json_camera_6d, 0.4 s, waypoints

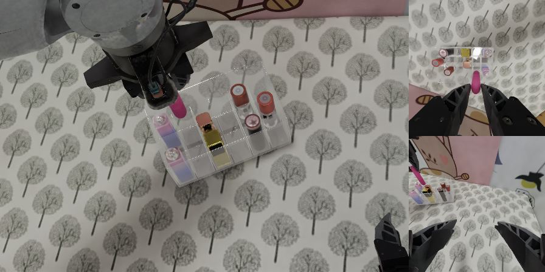R 236 88 564, 4 -45 89, 96 -21 -16, 79. L -47 -62 696, 17 33 93, -92 38 4, 18. Camera 713, -21 -44 -87
{"right": {"position": [0.236, 0.088, 0.564], "rotation": [-0.261, -0.865, -0.428, 0.965, -0.214, -0.155], "gripper": 0.079}, "left": {"position": [-0.047, -0.062, 0.696], "rotation": [0.340, 0.865, -0.369, -0.925, 0.379, 0.037], "gripper": 0.018}}

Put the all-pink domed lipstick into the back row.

{"right": {"position": [0.236, 0.088, 0.564], "rotation": [-0.261, -0.865, -0.428, 0.965, -0.214, -0.155], "gripper": 0.079}, "left": {"position": [-0.044, -0.054, 0.715], "rotation": [0.339, 0.866, -0.367, -0.925, 0.378, 0.037], "gripper": 0.000}}
